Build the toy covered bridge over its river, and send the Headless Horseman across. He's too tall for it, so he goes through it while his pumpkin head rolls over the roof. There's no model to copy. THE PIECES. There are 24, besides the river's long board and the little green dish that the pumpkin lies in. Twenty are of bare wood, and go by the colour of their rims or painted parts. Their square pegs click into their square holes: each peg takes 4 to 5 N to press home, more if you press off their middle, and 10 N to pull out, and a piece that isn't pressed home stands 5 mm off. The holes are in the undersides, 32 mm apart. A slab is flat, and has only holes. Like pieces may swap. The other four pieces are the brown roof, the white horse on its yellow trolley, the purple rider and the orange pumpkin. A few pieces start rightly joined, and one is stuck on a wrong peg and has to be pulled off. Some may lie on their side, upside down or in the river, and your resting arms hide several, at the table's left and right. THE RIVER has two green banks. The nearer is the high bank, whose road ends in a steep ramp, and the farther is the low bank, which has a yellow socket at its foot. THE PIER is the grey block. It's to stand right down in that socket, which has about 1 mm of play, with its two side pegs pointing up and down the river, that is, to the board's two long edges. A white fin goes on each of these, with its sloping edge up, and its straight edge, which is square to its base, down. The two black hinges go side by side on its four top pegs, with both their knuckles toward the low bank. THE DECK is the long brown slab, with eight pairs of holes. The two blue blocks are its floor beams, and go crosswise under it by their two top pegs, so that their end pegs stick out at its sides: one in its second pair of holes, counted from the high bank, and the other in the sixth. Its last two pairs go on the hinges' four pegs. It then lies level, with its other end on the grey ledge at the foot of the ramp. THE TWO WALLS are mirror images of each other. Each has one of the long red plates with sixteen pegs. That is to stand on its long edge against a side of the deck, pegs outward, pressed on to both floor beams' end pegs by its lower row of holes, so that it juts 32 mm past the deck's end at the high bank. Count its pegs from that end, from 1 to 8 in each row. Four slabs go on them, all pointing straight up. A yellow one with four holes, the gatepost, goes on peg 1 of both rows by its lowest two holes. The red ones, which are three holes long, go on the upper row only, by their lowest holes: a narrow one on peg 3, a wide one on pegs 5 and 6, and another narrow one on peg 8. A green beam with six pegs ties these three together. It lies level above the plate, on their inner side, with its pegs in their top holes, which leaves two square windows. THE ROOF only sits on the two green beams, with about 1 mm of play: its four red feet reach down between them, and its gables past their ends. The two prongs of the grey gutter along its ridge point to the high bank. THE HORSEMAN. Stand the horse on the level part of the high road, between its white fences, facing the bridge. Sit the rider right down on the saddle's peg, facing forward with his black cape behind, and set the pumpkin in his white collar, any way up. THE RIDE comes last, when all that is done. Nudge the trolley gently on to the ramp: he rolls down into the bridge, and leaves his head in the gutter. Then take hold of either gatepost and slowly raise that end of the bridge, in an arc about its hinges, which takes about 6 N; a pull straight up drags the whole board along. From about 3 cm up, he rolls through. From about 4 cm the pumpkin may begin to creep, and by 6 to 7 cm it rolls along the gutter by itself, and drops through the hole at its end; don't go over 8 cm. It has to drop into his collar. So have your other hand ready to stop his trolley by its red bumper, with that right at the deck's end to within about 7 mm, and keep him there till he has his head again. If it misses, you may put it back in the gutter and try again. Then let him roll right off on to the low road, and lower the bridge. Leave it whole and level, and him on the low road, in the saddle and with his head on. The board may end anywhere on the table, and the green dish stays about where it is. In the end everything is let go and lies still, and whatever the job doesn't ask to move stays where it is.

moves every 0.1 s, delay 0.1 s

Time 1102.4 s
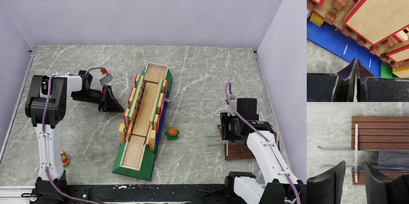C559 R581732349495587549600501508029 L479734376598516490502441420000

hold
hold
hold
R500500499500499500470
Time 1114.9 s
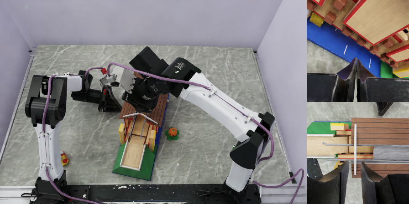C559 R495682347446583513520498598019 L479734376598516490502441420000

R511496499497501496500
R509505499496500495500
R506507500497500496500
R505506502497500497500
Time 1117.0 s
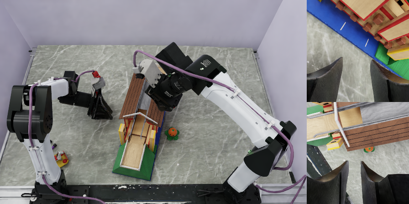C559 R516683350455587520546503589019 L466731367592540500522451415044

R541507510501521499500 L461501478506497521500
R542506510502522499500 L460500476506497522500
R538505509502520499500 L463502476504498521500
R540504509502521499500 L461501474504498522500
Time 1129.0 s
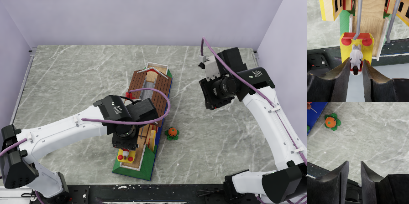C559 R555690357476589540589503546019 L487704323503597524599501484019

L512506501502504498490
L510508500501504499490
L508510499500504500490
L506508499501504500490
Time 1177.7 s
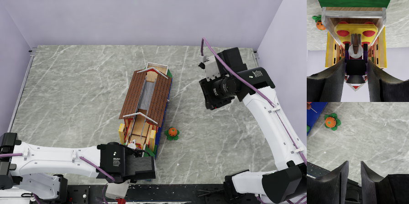C559 R555690357476589540589503546019 L493710322507588548402497520032

L500502498
L500502498
L500502498
R514502502500506499500 L499502499
R527504504499512499500 L499501500500500500490
R540506506499518499500 L499501500500500500516
R546508505499520499500 L500501500500500500516
R537508503499516499500 L499501500500500500515
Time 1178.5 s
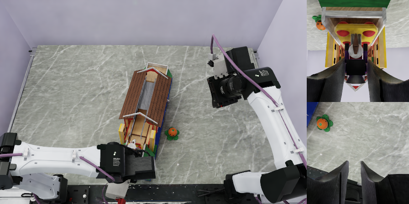C559 R566691359483589542595503532019 L493711321507589545402497520046

R536507504499517499500 L501496503
R537507505499517499500 L501493505504500499500
R534507505500516500500 L501493505504500499500
R537509506499517500500 L501493505504500499500
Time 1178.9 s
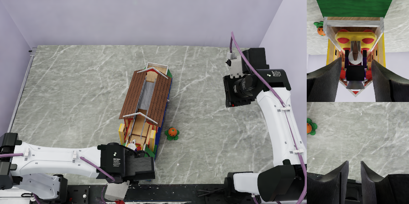C559 R578692360492590544599502514019 L492712320507589544402497520047

R538510507499518500500 L501494505504500499500
R532508507499515500500 L501494504503500499500
R532510507498515500500 L496485499502500502500
R531511507498514500500 L490475493501500504500
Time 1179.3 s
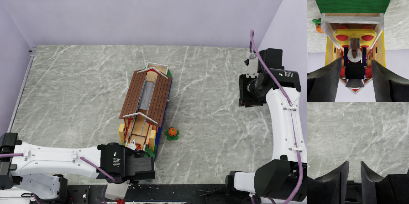C559 R589694361500590544600501498019 L492711321507588547402497520047

R523509506498511500500 L491461491501500503500
R514506505499507500500 L492454489
R504504504 L492466491
R501502504 L501471496503499499500
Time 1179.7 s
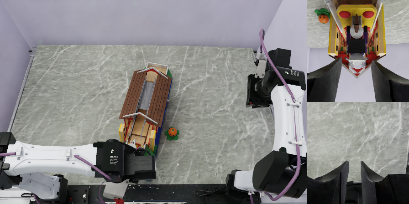C559 R594695362503591542599501489019 L493698319508587548402498521047

R501502504 L512475499507500498500
R501502503 L519475501508501496500
R501502503 L531484506510501495500
R500502502 L536495512512501496500
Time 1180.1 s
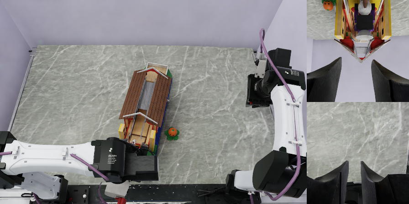C559 R594695362504591542599501489019 L497691320511584553403499523047

R500502501 L543501515514501495500
L540500513512502494500
L541502515511500494514
L541505517511499495514
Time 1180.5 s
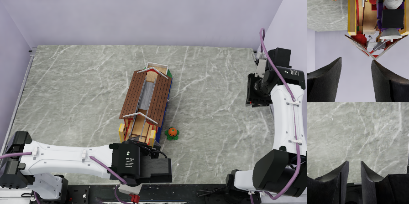C559 R594696363504590542599502488019 L507694324513577562403498523051

L541511519510497496510
L541517521506491496500
L538518523501485495500
L533514520499483493500
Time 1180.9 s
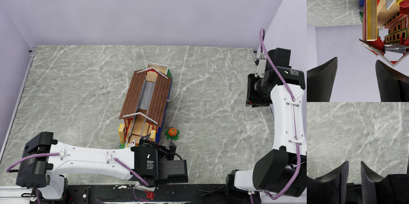C559 R595696363504591542599502488019 L519700329509573568402495519061

L528518520495480493500
L522523519491478494500
L515518514492482495500
L510523513488482496500
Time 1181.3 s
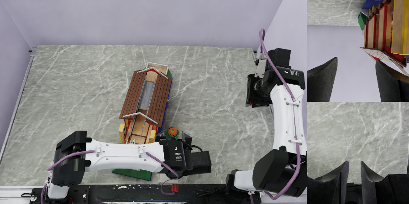C559 R595696363504591542599502488019 L530705337503575567400503500061

L505526510485482496500
L507527512482479495500
L506531513480477494500
L500532510478477496500
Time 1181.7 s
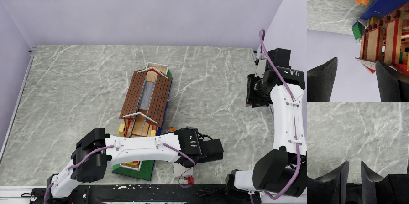C559 R595696363504591542599502488019 L534711343497582558402508483061

L496531506477478496500
L495530504477479496500
L495529502476479496500
L494532504476481497500
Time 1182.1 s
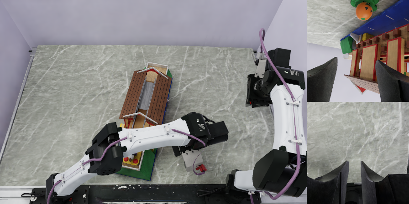C559 R595696363504591542599502488019 L535718349492591542408509463061

L494532505477484497500
L492529502479488499500
L493525499484492500500
L496521496488495500500
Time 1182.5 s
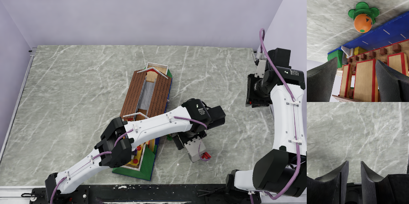C559 R595696363504591542599502488019 L533725355491596526413505450061

L496519494490496501500
L497518495492497502500
L498519495492497502500
L498518496493497502500
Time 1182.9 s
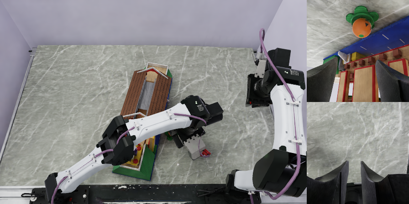C559 R595696363504591542599502488019 L533729355489597522414502449061

L497515498493497501500
L496513499494497501500
L497511498494497501500
L498509496495498501500
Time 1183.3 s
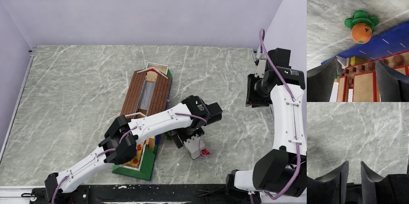C559 R595696363504591542599502488019 L532731356488597521415501447061

L499507494495498501500
L497507493495498501500
L497506493495498501500
L497507493495498501500
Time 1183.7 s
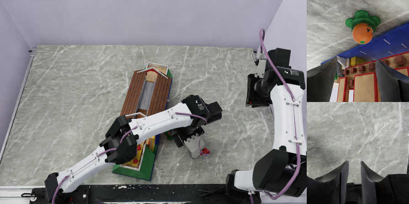C559 R595696363504591542599502488019 L533731357488597520415501447061

L497506493495499501500
L498505495497499501500
L499502498
hold
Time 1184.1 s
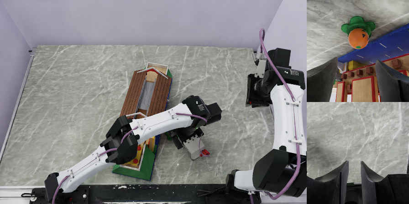C559 R595696363504591542599502488019 L532733355487598516415497447061

hold
hold
hold
L501507496
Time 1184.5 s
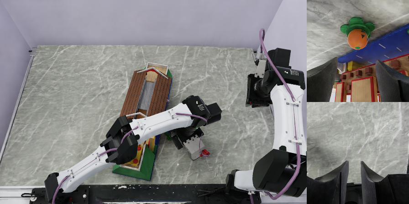C559 R595696363504591542599502488019 L532733355487598516416497446061

L502514491
L501519493
L502515498
L507508502502500495500
L508505503503501494500
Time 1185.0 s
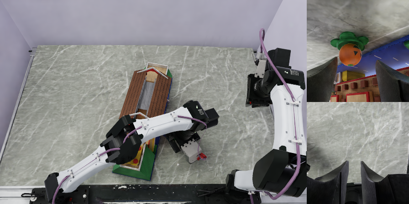C559 R595696363504591542599502488019 L530742354482597514417493445061

L507505502502501494500
L506505501502501495500
L508495502503501494500
L508494500502501495500
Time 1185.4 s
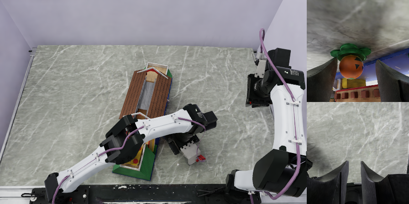C559 R595696363504591542599502488019 L529746354483597514417493445061

L507494500502501495500
L507494500502501496500
L507494500502502496460
L507494500502502496460
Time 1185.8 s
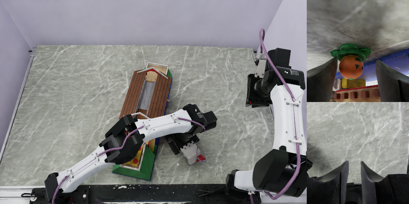C559 R595696363504591542599502488019 L530746354485598515417495445050

L504493499501501497460
L502493499500501498460
L501493499500501499460
L501494499500501499460
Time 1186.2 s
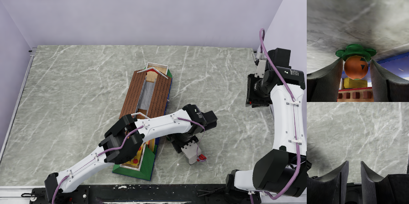C559 R595696363504591542599502488019 L531746355486598516417497445043

L501490499
L501486500
L501480500
L500476501
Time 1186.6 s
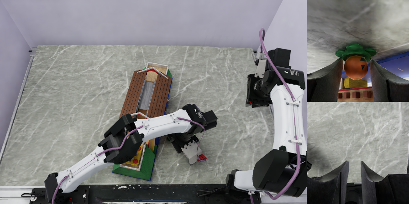C559 R595696363504591542599502488019 L531745354487598515417497445043

L500470501
L501466502
L500471501
L498479500
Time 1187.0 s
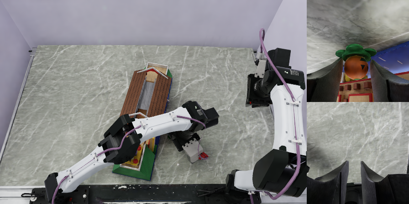C559 R595696363504591542599502488019 L532738355489598516417499445043

L495490499
L496493499
L497493500
L498493501
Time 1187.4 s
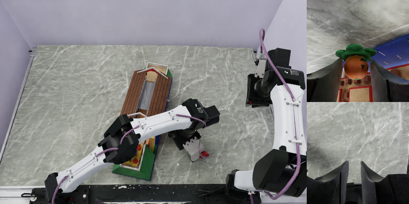C559 R595696363504591542599502488019 L531737354487598515417498445043

L499493501
L501494502
L501497501
hold
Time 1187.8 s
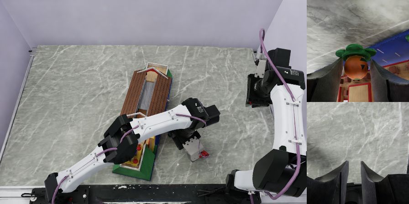C559 R595696363504591542599502488019 L531736354487598515416498445043

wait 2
L499491497
L497483492500500501490
L499485493500500500519
L503490495500500500519
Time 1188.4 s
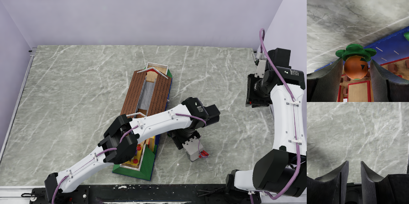C559 R595696363504591542599502488019 L531733354487598515416497445043

L505499496500500499519
L506505496
L503512494
L502513494
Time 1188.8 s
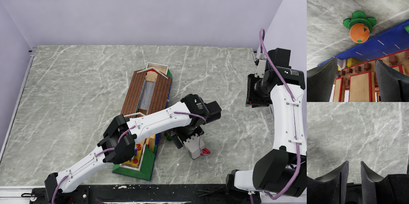C559 R595696363504591542599502488019 L532730354489598516416500445061

L502513495
L502513494
L502513494
L502512495
L501512497
L499512499
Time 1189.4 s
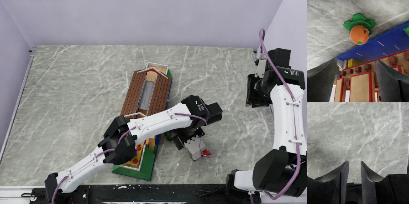C559 R595696363504591542599502488019 L533730353489598516415500447061

L499511501
L499507501
L499503501
hold
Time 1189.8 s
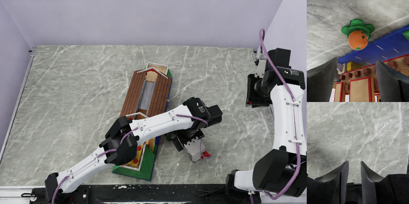C559 R595696363504591542599502488019 L532733353487598516416498446061

hold
hold
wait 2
L497507499
L496514498
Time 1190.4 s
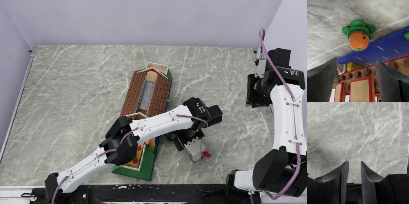C559 R595696363504591542599502488019 L532734353487598516416498446061

L496516501
L501507505502500496500
L507498508503500493500
L508496508503500493500
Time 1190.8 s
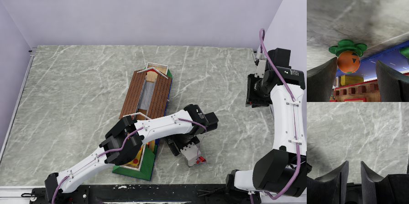C559 R595696363504591542599502488019 L529744351482597513416492446061

L508497507503500494500
L507501506503500494500
L507500506502501495500
L507499506502501495500
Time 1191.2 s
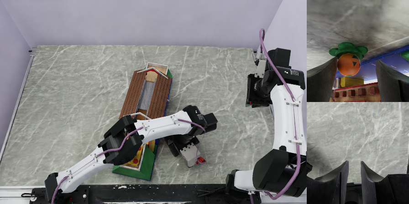C559 R595696363504591542599502488019 L529745351484598514416494446061

L507498506502501496500
L507498506502500496500
L507498506502500496460
L506498505501500496460
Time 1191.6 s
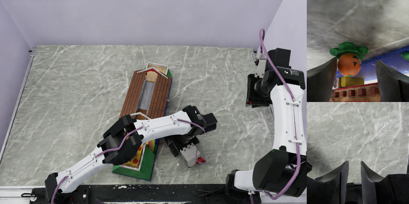C559 R595696363504591542599502488019 L530745352485598515416496446050

L504498504501501498460
L500498502500501499465
L500497502500500499465
L500498502500500499465
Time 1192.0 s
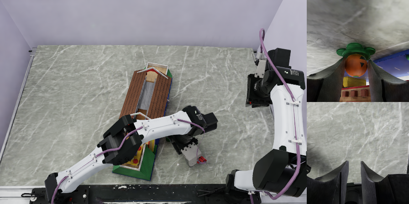C559 R595696363504591542599502488019 L531745352486598516416497446036

L500494502
L500489502
L500484502
L500478502
L501471502
L501466500
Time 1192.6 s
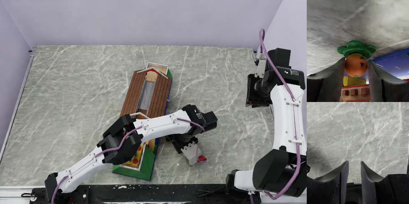C559 R595696363504591542599502488019 L531743354487598516417498445036

L500471498
L498479496
L496487496
L496491496
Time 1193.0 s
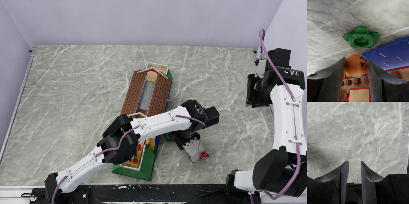C559 R595696363504591542599502488019 L532738354488598516417499445036

L498491496
L499491497
L500491497
L501493498
